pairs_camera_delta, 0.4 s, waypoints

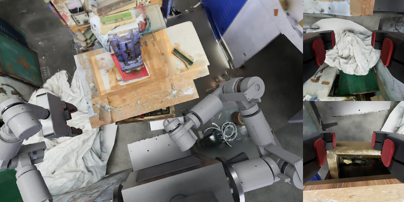R 72 134 1074, -1 11 99, -99 14 -3, 106. L -413 109 942, -2 21 98, 25 95 -20, 106. Camera 1001, 0 -17 -98

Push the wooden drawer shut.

R: position x=+0 y=-2 z=+1 rotation rx=+0.1 ry=+0.0 rz=-0.1 | L: position x=-2 y=+0 z=+0 rotation rx=+0.1 ry=+0.0 rz=-0.5
